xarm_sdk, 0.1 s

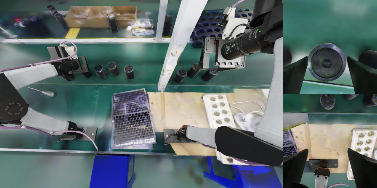R 272 -350 295, 45 2 -89, 2 -100 -2, 87. L 433 365 61, 70 9 -71, 13 -99 0, 84. Camera 20 -79 618, 37 2 -93, 2 -100 -2
right.set_servo_cartesian([272.4, -349.8, 295.0, -178.9, -26.7, 0.4])
right.set_gripper_position(850)
left.set_servo_cartesian([433.3, 364.9, 61.2, -179.8, -44.6, 7.4])
left.set_gripper_position(823)

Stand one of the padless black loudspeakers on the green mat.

left.set_servo_cartesian([431.3, 364.9, 41.7, -179.7, -44.1, 7.4])
left.set_gripper_position(772)
